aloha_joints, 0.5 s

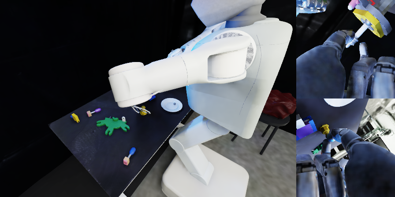R joints 90 -47 -25 102 -84 -4 9, 355 -10 130, -29 46 -84, -83 -56 -2, 11, tips -43 -84 197, -42 -103 197, -26 -75 100, -5 -78 93, 13 -85 83. L joints 84 -53 -21 104 -55 -38 -3, 481 50 193, 23 -84 -49, 97 25 2, 20, tips -42 81 194, -41 108 194, -25 77 99, -4 79 94, 15 84 84. Camera -80 660 622, 51 -60 -62, -77 -64 0
[1.468, -0.917, -0.370, 1.812, -0.957, -0.666, -0.058, 0.20, -0.042, 0.081, 0.194, -0.041, 0.108, 0.194, -0.025, 0.077, 0.099, -0.004, 0.079, 0.094, 0.015, 0.084, 0.084, 1.575, -0.816, -0.433, 1.786, -1.459, -0.068, 0.163, 0.12, -0.043, -0.084, 0.197, -0.042, -0.103, 0.197, -0.026, -0.075, 0.100, -0.005, -0.078, 0.093, 0.013, -0.085, 0.083]

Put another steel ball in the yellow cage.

[1.468, -0.917, -0.370, 1.812, -0.957, -0.666, -0.058, 0.22, -0.042, 0.081, 0.194, -0.041, 0.108, 0.194, -0.025, 0.077, 0.099, -0.004, 0.079, 0.094, 0.015, 0.084, 0.084, 1.530, -1.042, -0.200, 1.635, -1.224, 0.109, 0.440, 0.00, -0.043, -0.084, 0.197, -0.042, -0.103, 0.197, -0.026, -0.076, 0.100, -0.005, -0.078, 0.093, 0.013, -0.085, 0.083]
